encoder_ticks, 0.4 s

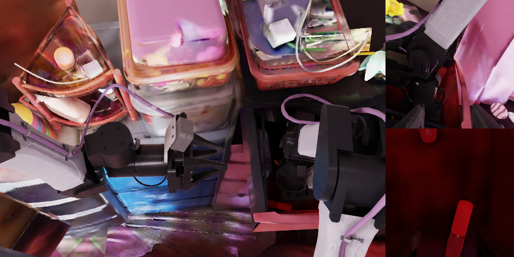R joints 14 142 71 -26 8 82, 337 -316 59, -9 -15 -98, -96 -26 13, 40. L joints -48 129 53 75 17 -19, 272 -131 326, 32 -95 -2, -90 -31 32, 35. Camera 40 -154 941, 40 12 -91, 29 -96 0
2207,3659,2854,1755,2140,2984,40,1498,3513,2652,2896,2237,1837,35

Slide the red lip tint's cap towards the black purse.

2206,3719,2889,1722,2126,3013,40,1498,3513,2652,2896,2237,1837,34
